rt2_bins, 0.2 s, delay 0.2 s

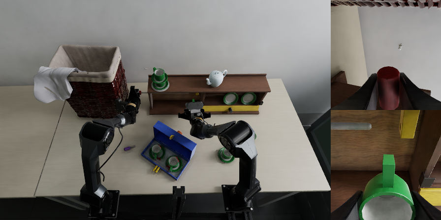R 440 -141 102, 89 -4 -45, -5 -100 0, 51. L 526 162 150, 95 -9 -31, 31 -2 95, 23. Camera -158 4 998, 55 0 -83, -3 -100 -3

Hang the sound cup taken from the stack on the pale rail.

0 128 128 128 128 128 128 151 128 128 128 129 127 127 224
